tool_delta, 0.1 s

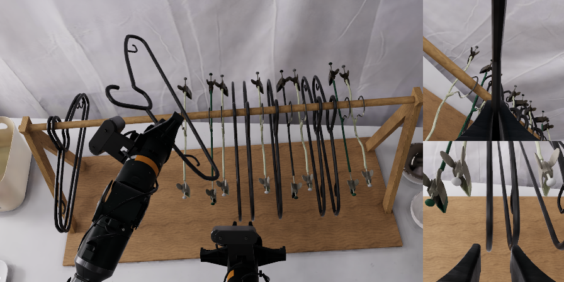R 1 828 334, 3 44 90, 100 -2 -2, 25. L -140 629 459, 13 40 91, 65 -73 23, 3. Camera 1075, -6 83 56, 100 8 0

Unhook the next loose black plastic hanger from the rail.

R505496529502502501501 L500500500500500500497
